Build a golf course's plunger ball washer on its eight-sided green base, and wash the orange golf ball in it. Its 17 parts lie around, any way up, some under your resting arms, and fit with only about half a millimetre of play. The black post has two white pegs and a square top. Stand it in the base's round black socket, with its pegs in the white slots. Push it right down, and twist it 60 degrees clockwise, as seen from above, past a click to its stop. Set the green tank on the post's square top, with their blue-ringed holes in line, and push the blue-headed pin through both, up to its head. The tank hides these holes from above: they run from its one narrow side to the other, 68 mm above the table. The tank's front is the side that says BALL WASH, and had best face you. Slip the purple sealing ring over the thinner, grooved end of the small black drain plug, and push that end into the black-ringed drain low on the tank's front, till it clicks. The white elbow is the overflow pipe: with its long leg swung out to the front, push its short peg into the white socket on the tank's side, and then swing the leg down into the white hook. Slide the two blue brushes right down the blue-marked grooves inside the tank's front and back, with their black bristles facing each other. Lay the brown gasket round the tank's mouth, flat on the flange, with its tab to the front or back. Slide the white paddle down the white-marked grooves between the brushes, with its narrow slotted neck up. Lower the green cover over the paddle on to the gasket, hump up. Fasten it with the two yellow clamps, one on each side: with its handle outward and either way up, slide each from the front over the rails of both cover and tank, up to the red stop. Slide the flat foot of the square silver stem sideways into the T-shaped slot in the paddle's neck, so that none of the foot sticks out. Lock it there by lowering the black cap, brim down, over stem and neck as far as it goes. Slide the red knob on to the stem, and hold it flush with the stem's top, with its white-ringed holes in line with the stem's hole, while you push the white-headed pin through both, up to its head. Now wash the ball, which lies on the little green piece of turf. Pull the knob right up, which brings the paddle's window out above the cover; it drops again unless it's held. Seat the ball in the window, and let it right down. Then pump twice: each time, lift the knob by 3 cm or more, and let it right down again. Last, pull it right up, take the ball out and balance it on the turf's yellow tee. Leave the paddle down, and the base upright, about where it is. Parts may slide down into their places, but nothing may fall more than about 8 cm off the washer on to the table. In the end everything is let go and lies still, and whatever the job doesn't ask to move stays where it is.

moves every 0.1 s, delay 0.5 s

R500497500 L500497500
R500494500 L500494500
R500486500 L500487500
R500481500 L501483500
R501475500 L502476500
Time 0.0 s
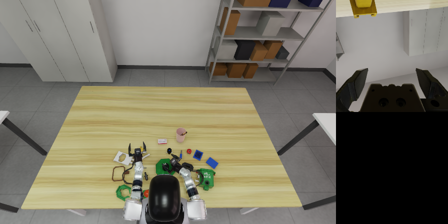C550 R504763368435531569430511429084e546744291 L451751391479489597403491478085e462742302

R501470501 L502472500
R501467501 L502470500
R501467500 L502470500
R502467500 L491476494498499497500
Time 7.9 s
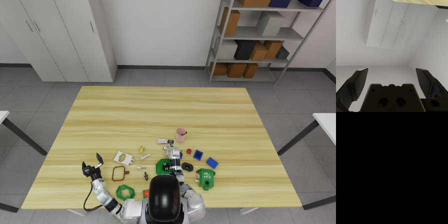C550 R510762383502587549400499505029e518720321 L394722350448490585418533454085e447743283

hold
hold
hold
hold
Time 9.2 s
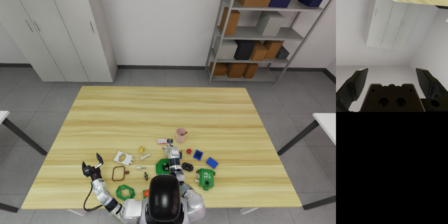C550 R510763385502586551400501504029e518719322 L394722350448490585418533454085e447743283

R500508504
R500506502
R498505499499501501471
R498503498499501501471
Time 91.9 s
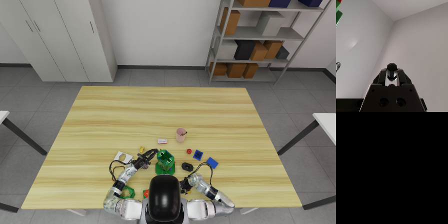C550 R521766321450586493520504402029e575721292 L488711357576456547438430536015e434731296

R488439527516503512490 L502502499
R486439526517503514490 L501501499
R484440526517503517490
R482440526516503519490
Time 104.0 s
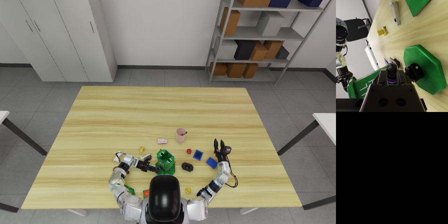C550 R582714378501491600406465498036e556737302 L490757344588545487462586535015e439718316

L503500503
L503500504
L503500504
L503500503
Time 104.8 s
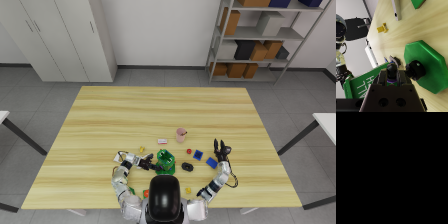C550 R582714378501491600406465498036e556737302 L493757346589544486462586535015e442718319

hold
L500500500500500500514
L500500501500500500507
L500500500500500500505
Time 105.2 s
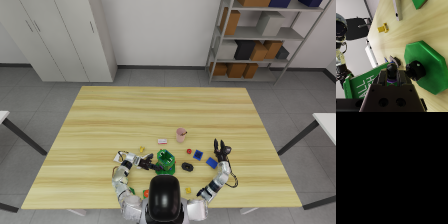C550 R582714378501491600406465498036e556737302 L493757346589544486463586533015e443718319

hold
hold
hold
hold
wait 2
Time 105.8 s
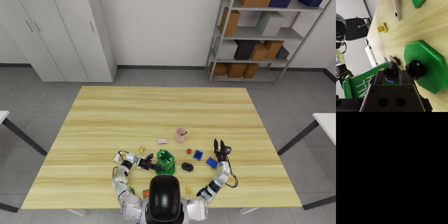C550 R582714378501491600406465498036e556737302 L493757347589544486462586534023e443718319

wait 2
L497499501
L494497501
L488495502
L483493503
L481493505504503509500
L480493505508505517500
L477503509513507527500
L474514514517508533500
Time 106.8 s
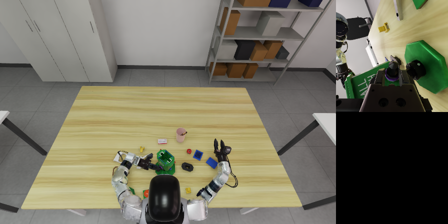C550 R582714378501491600406465498036e556737302 L492756347589543486463587533023e442717319

L471524524520507536500
L467528532523506536500
L467528539525507535500
L470526544527510534500
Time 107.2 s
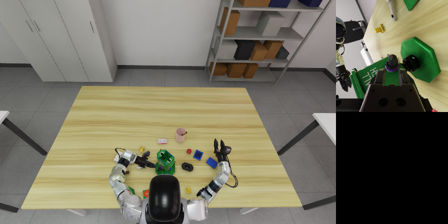C550 R582714378501491600406465498036e556737302 L485754349583554486455580539023e440713320

L476523547528512533500
L481520549529514532500
L492514544526515527500
L499510540523515523500
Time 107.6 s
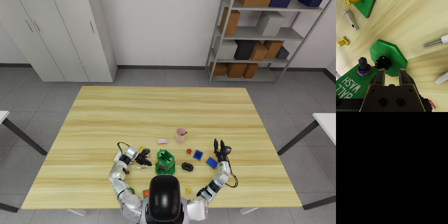C550 R582714378501491600406465498036e556737302 L476761356554584497433545559023e442709322

L502505528516511515500
L502501519511507510500
L499498512506503506500
L499497507504502504500
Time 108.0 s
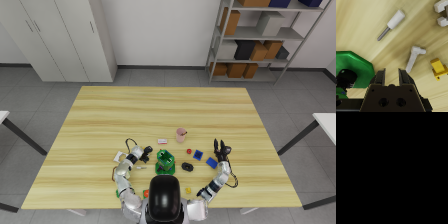C550 R582714378501491600406465498036e556737302 L470770370522596519435500576023e448711325

L498496506503501502500
L498496505502501502500
L499497504
L498497504
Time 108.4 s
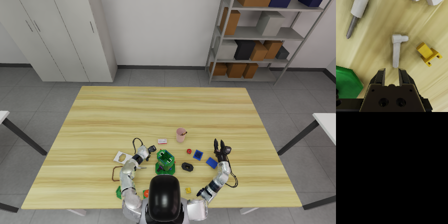C550 R582714378501491600406465498036e556737302 L471773378511594532445478581023e453713327

L500498503
L500498502
hold
hold
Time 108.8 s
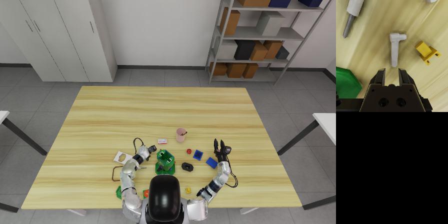C550 R582714378501491600406465498036e556737302 L470773379510594534446476581023e454713327

hold
hold
hold
hold
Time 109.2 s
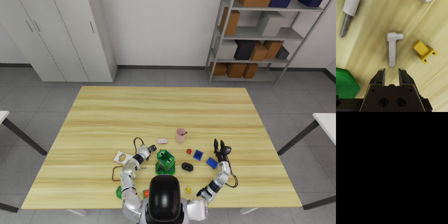C550 R582714378501491600406465498036e556737302 L470772380509593535447475581023e454713327

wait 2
L500506501
L501511503
L500510503
L499511501
L498511500
L499513500499501500500
L499510499
L499510499
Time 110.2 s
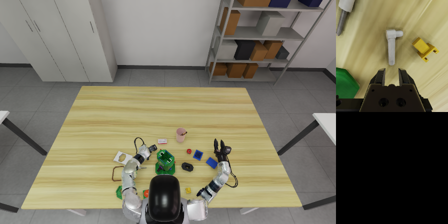C550 R582714378501491600406465498036e556737302 L471773381509593535448474581023e456713327

L499509499
L499510499
L498510499
L499508499499500501478
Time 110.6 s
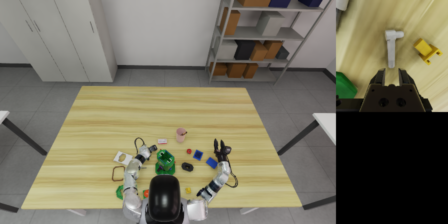C550 R582714378501491600406465498036e556737302 L471776382510593535448474581023e459714327

L498506498499500501478
L498504498499500501489
L498504497499500501489
L498504497499499501489
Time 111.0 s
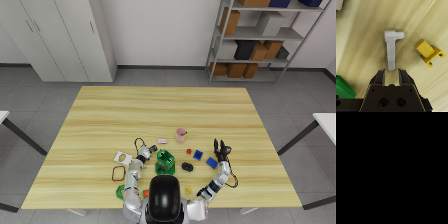C550 R582714378501491600406465498036e556737302 L471778382510593536448474582023e461715327

L499504497
L498504497
L499504497
L500504497
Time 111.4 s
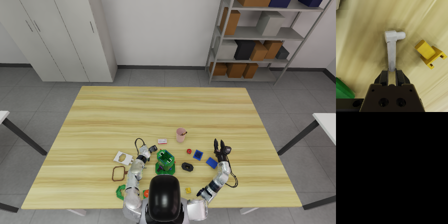C550 R582714378501491600406465498036e556737302 L471778383510593536448474582012e463716327

L499503498
L499503498
L499504497
L500504497
L500501497
L499498497
L500490497
L500483499
L502479501500504497490
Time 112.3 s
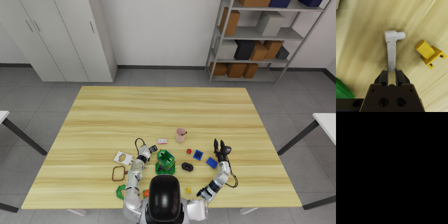C550 R582714378501491600406465498036e556737302 L471778383509593536448474582012e463716327

L505477503502508495490
L505480505504520495490
L502482507506530496490
L499480508509538501490
L496477508512541506490
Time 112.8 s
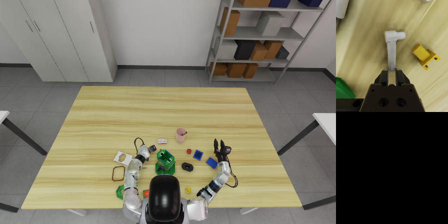C550 R582714378501491600406465498036e556737302 L469776382507594534448474582012e459714327

L494474506514540510490
L498474503514541512490
L498474501514539514490
L500475499515539515490
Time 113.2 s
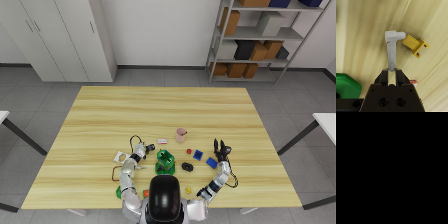C550 R582714378501491600406465498036e556737302 L469770383520592534468473591012e452711327

L501475497515538515490
L502476495515538515490
L505479492514538515490
L505482489513538516490
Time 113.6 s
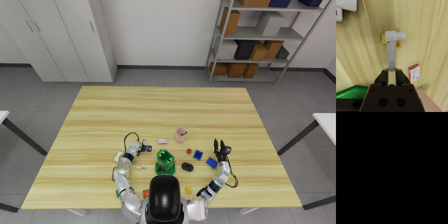C550 R582714378501491600406465498036e556737302 L465762385525589537515458590012e446707325

L505487485512538516490
L506491481511539516490
L505496479510539516490
L506500478509539516490
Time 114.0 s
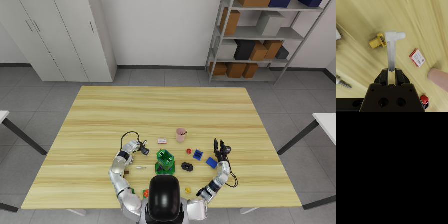C550 R582714378501491600406465498036e556737302 L464754384525588541560453564012e442701324

L506505479510539516490
L507508481511539515490
L512509487514538513490
L517510491516538510490
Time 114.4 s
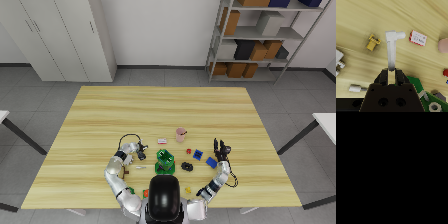C550 R582714378501491600406465498036e556737302 L466751379527588540590462522012e438696321

L522507495516533506490
L524504498516529503490
L521500500513521500490
L518498500510516499490
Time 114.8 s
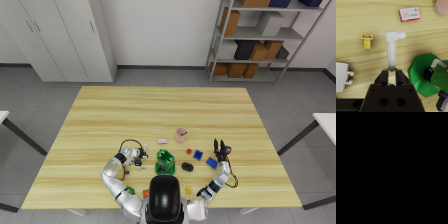C550 R582714378501491600406465498036e556737302 L467754371528589537595480475012e436694319

L512496501506509498490
L508496501503504499490
L505497502
L504497502
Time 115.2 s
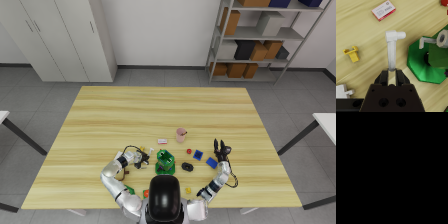C550 R582714378501491600406465498036e556737302 L474758368535585539579495439012e435696318

L503496502
L503496502
L503496502
L502497502
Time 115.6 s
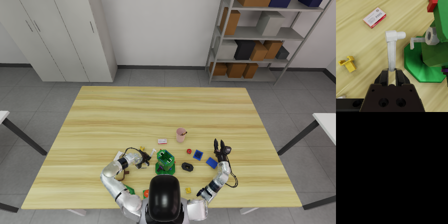C550 R582714378501491600406465498036e556737302 L476758368539583540573499431012e435697318

L502499501
hold
hold
hold
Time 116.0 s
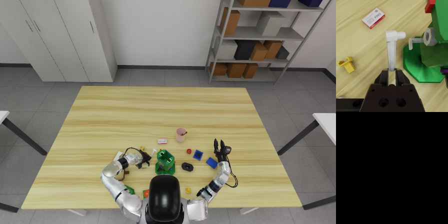C550 R582714378501491600406465498036e556737302 L477757368540583540573499431012e435697318

hold
hold
hold
hold
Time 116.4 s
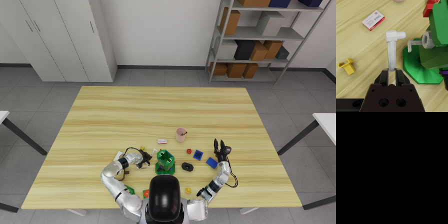C550 R582714378501491600406465498036e556737302 L478757368540582540572499431012e435697318

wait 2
L498500496
L495501493499499500490
L491501485499498501490
L488502480498497502490
L486505461495498506490
L483509447491499509490
L484516443484508516490
L488522447479516521490
L485524464478520526490
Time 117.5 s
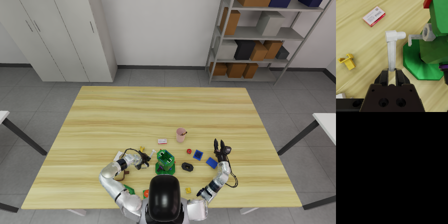C550 R582714378501491600406465498036e556737302 L475757365538583541574499432012e433696316

L481523475478520528490
L473523484480520531490
L468523485481519533490
L469522484485516528490
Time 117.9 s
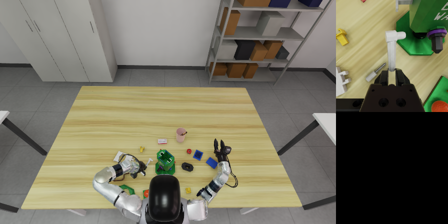C550 R582714378501491600406465498036e556737302 L470760350528591530571501430012e430694312

L472520483489513522490
L478514487494508513490
L485509490495505508490
L490504495498502505490e505497502
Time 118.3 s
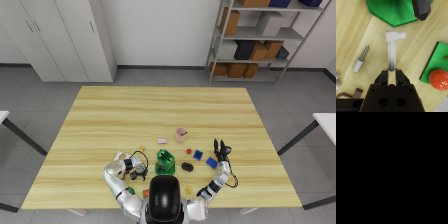C550 R582714378501491600406465498036e556737302 L468768341503600501549500413012e439695321

L493502496498501503490e505496502
L495501497
L496501498
L496500499
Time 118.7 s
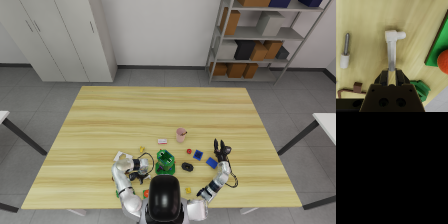C550 R582714378501491600406465498036e556737302 L461775336481598491535498406011e446698326

L496500499
L497499500
L499499500
hold
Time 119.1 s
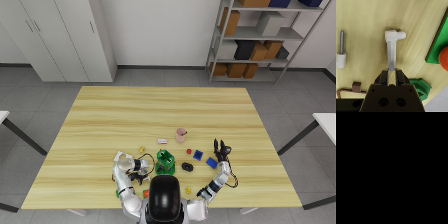C550 R582714378501491600406465498036e556737302 L460776335478597490533497406011e447698327

hold
hold
hold
hold
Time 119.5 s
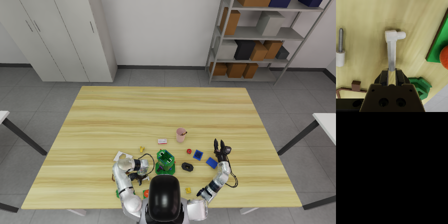C550 R582714378501491600406465498036e556737302 L459776335477597489533497406011e447698327

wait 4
L499502500
L498503500
L498505500500501500490
L498506499
L498506499
L499505499e505497502
L499505499e506496503
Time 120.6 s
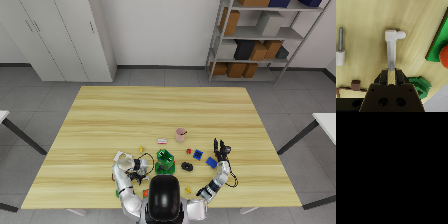C550 R582714378501491600406465498036e556737302 L459775335477597489534497406011e447698327

L499505498
L499505498
L500504500
L500503499
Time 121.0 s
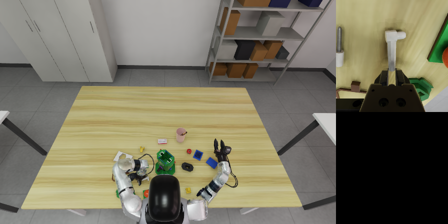C550 R582714378501491600406465498036e556737302 L458777335477597489533497406011e447698327

L500502498
L500502498
L500502498
L500502498
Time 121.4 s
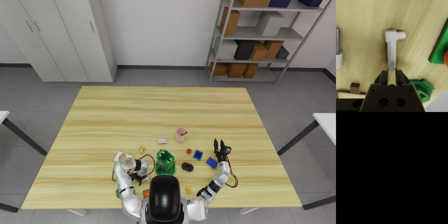C550 R582714378501491600406465498036e556737302 L458778335477597489533497406011e449697327

L500501498
hold
hold
L499501499500500500514
L500501500500500500510
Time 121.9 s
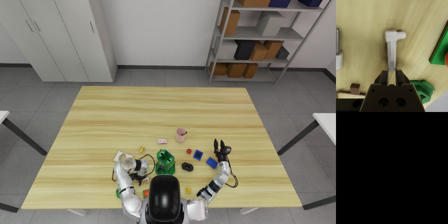C550 R582714378501491600406465498036e556737302 L458778335477597489533497406011e449698327

L499501499500500500508
hold
hold
hold
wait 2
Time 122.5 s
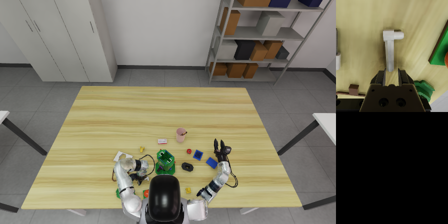C550 R582714378501491600406465498036e556737302 L458779334477597489533497406021e449698327

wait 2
L503500502502500495500
L505501503504500491500
L507501505506500487500
L509502504506501486500
L510502505506501486500
L511502504506502485500e491494494
L509502503504502490500e498494498
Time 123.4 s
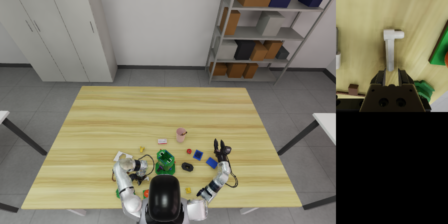C550 R582714378501491600406465498036e556737302 L458779335480597490534497406021e447698327

L505503501501501495500
L502505498
L502504499
L501503499
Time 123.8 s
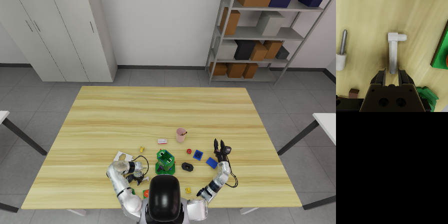C550 R582714378501491600406465498036e556737302 L460779336495600497535499406021e442697324

L501503499
L500500500
hold
L500500499
